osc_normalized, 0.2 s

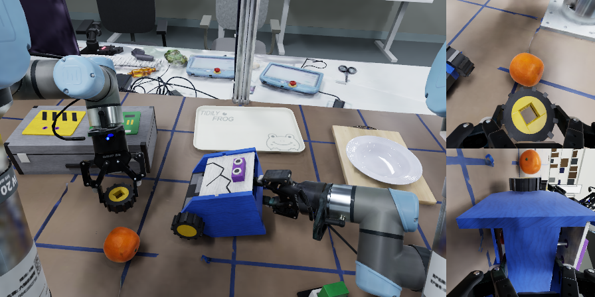R 441 -41 111, 36 87 -32, 2 34 94, 61. L 407 284 87, -53 -19 -83, -33 94 0, 75. Camera -30 24 642, 76 3 -65, 7 -100 4

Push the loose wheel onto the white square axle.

[0.000, 0.000, 0.000, 0.000, 0.000, 0.000, 0.49, 0.036, -0.012, 0.042, 0.027, 0.022, 0.053, 0.20]
